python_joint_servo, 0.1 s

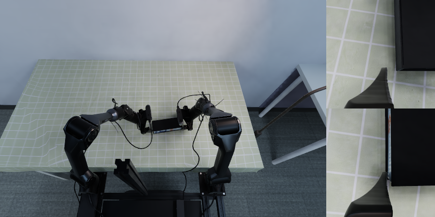R joints 8 107 -58 36 46 -117, 318 -165 20, 0 38 -93, 99 15 6, 72. L joints -29 109 -58 -55 33 96, 298 17 31, 7 -56 -83, -99 -16 3, 71. Camera -122 -40 957, 50 -2 -87, 0 -100 2
right.servo_j([0.134, 1.868, -1.014, 0.627, 0.796, -2.049])
right.gripper.move(0.072)
left.servo_j([-0.499, 1.904, -1.019, -0.951, 0.577, 1.681])
left.gripper.move(0.071)

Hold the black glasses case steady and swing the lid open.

right.gripper.move(0.063)
left.servo_j([-0.508, 1.900, -1.041, -0.915, 0.582, 1.648])
left.gripper.move(0.070)
